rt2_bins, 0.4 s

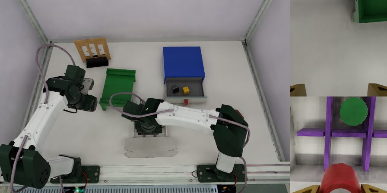R 163 0 89, 16 2 -99, 4 -100 -2, 29. L 250 256 153, 26 -5 -97, -17 -98 0, 47. Camera -168 6 954, 50 0 -87, -1 -100 -1

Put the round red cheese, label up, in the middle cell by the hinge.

0 128 127 128 128 128 128 193 128 128 128 128 128 128 124
